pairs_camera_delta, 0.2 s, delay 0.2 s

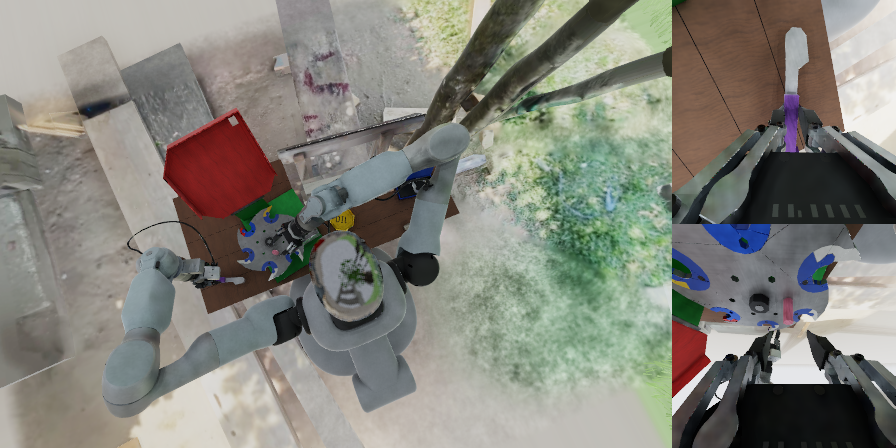R -204 86 1020, -60 50 62, 53 83 -15, 48. L -449 215 1134, 23 33 91, 2 94 -35, 18. Camera 1626, 0 -18 -98

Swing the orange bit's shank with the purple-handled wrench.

R: position x=+0 y=-1 z=+1 rotation rx=+0.4 ry=+0.1 rz=-0.1 grip=+1 | L: position x=+0 y=+2 z=+13 grip=-18
